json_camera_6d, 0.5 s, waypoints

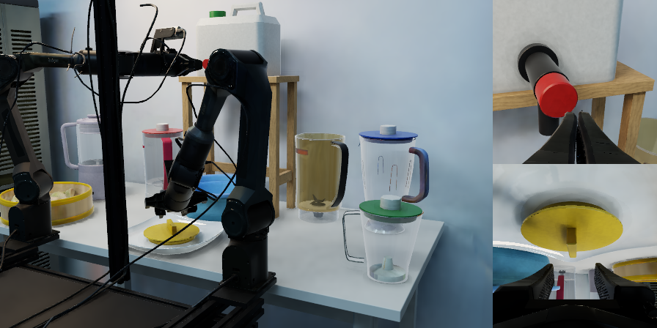R -183 116 1229, -26 45 85, -95 5 -32, 48. L -129 -261 1318, 74 -13 66, 67 13 -73, 0. Camera 421, -1 -98 -18
{"right": {"position": [-0.183, 0.116, 1.229], "rotation": [0.192, 0.889, -0.416, -0.945, 0.054, -0.322], "gripper": 0.048}, "left": {"position": [-0.129, -0.261, 1.318], "rotation": [-0.006, -0.983, -0.184, 0.674, 0.132, -0.727], "gripper": 0.000}}

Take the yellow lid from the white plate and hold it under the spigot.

{"right": {"position": [-0.191, 0.151, 1.257], "rotation": [0.192, 0.889, -0.416, -0.946, 0.055, -0.321], "gripper": 0.049}, "left": {"position": [-0.129, -0.261, 1.318], "rotation": [-0.007, -0.983, -0.183, 0.674, 0.131, -0.727], "gripper": 0.000}}
